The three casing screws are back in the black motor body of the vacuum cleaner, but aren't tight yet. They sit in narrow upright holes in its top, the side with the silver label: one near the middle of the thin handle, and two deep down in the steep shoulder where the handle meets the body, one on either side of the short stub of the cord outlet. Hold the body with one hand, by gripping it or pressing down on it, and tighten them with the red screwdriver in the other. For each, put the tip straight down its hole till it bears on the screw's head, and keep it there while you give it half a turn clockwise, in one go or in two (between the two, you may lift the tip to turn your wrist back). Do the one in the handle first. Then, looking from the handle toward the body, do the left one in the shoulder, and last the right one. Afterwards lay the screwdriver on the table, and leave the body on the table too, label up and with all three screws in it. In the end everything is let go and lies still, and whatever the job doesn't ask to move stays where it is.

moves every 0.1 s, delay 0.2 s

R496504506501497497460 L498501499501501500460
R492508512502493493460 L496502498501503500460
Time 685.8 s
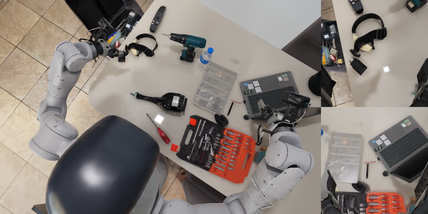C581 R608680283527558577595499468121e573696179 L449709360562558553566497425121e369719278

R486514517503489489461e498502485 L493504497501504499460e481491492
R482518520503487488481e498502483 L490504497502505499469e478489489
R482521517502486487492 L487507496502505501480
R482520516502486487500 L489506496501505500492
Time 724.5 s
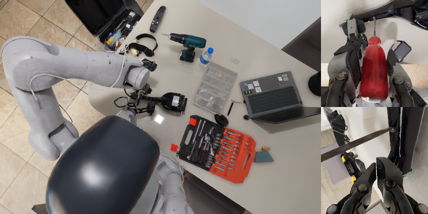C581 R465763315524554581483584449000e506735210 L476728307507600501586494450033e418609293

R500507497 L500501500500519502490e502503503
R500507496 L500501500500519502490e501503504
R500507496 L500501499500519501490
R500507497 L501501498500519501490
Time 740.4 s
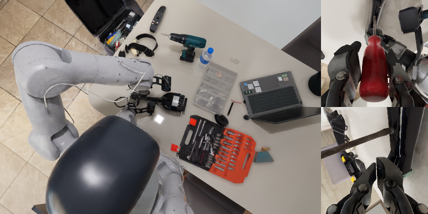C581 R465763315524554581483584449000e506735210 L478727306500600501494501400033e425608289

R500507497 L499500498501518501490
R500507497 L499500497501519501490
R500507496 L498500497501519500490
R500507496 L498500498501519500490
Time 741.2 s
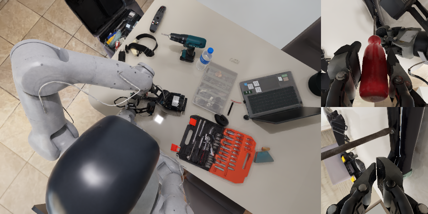C581 R465763315524554581483584449000e506735210 L478728305501600504441504419033e423609290

R500507497 L498501499501518500490
R500507497 L498501498500518499490
R500507496 L498500499500517499490
R500507496 L498500499500517500490
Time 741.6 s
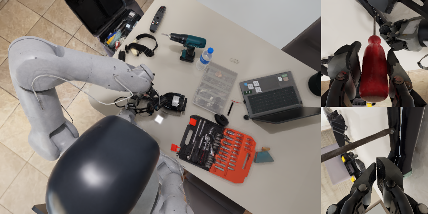C581 R465763315524554581483584449000e506735210 L477728305502600505422504438033e419610294

R500507497 L498500499500517500490
R500507497 L499501499500517500490
R500507496 L499500500500518500490
R500507496 L499500500500518500490
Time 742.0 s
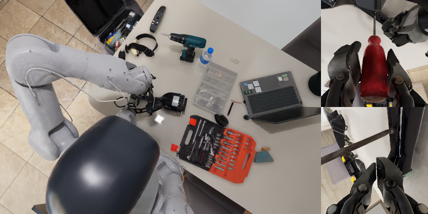C581 R465763315524554581483584449000e506735210 L476727305503600505409505460033e415612297

R500507497 L499500501499518499490
R500507497 L499501501499519499490
R500507496 L499501501500518500490e496502502
R500507496 L499500501500518500490e501497497
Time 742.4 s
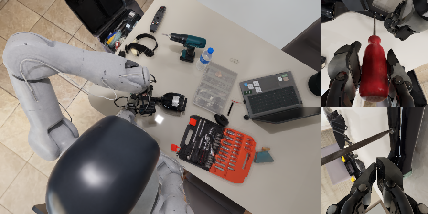C581 R465763315524554581483584449000e506735210 L476727305504600504401505487033e411616301

R500507497 L498500502500519501490
R500507497 L498500503500518500490
R500507496 L500500503500518500490e504494494
R500507496 L500500503500519500490e510488488
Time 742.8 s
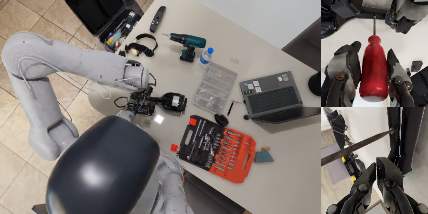C581 R465763315524554581483584449000e506735210 L476727305505600502401504515033e410617302

R500507497 L498500504501519502490
R500507497 L499500504501518501490
R500507496 L500500504501518501490
R500507496 L500500504501518501490e508495494
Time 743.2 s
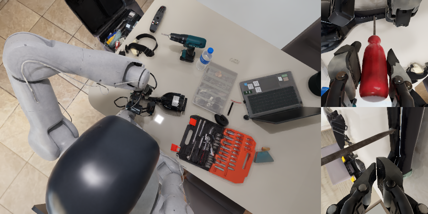C581 R465763315524554581483584449000e506735210 L476728305504600500409504541033e412615300

R500507497 L501500504501519501490e508495493
R500507497 L501499504501519501490
R500507496 L501500503501518501490
R500507496 L501500503501518501490
